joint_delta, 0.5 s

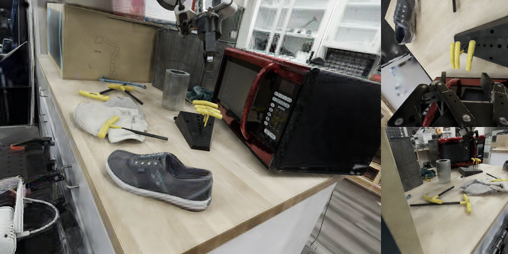R joints 21 22 -27 -94 -21 106 43, 615 -139 209, -16 -48 -86, 62 63 -47, 60. Camera 147 -654 305, 60 71 -38, 80 -58 18

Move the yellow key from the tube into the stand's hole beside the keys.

R499505500505503493491500
